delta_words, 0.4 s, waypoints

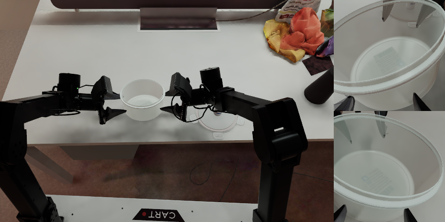R 9 713 445, -90 41 10, 14 6 99, 60. L -150 716 434, 88 43 21, 27 -7 -96, 61. Camera 793, 2 87 49, 100 -2 0

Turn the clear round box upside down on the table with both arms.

R left 4 up 23 near 8 tipnear 18 tipleft 6 open 1 L right 5 up 25 near 6 tipnear 17 tipright 9 close 1
